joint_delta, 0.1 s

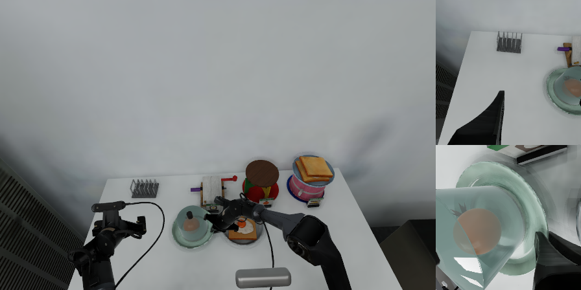R joints 41 125 -87 28 38 33, 327 77 36, 5 46 -89, -19 -87 -46, 5. L joints 26 53 -48 -24 48 32, 265 352 262, 70 4 -71, 5 -100 -1, 96. Camera -101 59 959, 70 -2 -71, -5 -100 -2

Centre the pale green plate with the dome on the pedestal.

R499481494497493501495 L500500500500500500499
